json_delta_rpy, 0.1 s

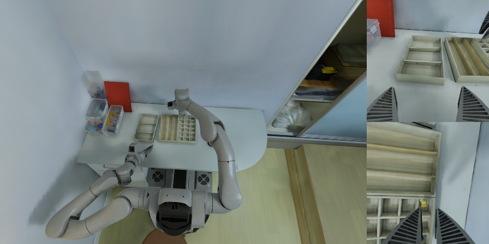R 654 16 62, 26 0 -97, 96 9 26, 25. L 374 258 68, 78 -4 -63, 0 -100 7, 119. Camera -165 -32 1220, 55 2 -84, 6 -100 1

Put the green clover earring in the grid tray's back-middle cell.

{"right": {"position": {"x": -0.2, "y": 0.3, "z": 1.6}, "rotation": {"roll": 0.8, "pitch": 0.0, "yaw": -3.1}, "grip": 0.22}}
